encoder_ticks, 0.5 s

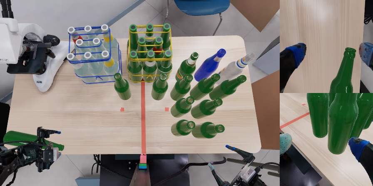R joints -33 67 -51 55 32 10 87, 86 -285 152, 70 66 -26, 69 -73 0, 92. L joints 8 -92 55 78 3 -7 -40, 142 342 121, 25 -44 -86, -95 4 -30, 80. Camera 155 -4 873, 25 2 -97, -1 -100 -2
1673,2810,1473,2673,2415,2163,3041,92,2142,1000,2668,2933,2082,1966,1592,80

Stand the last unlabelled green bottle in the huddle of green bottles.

1673,2810,1473,2673,2415,2163,3041,93,2152,942,2679,2889,2117,1971,1658,81
